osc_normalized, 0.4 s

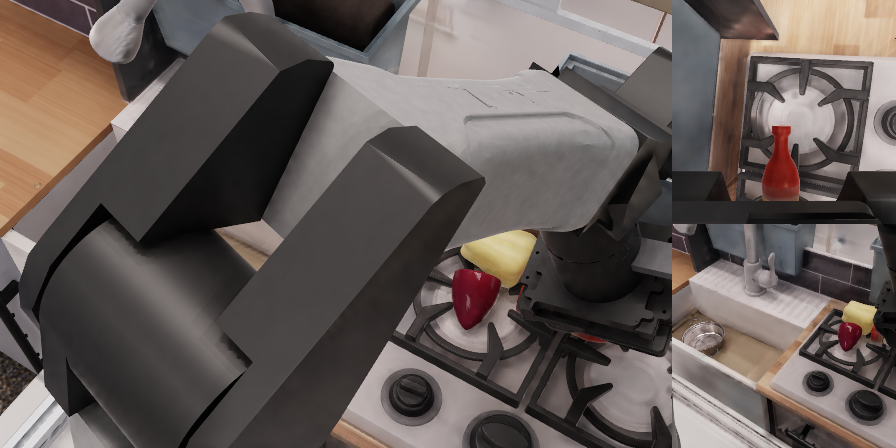R 377 -107 212, 25 -32 -91, -97 -9 -23, 27. Camera 5 -127 775, 50 30 -81, 52 -85 0

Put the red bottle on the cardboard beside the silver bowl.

[-0.291, 0.437, 0.102, -0.113, 0.053, 0.677, 0.59]
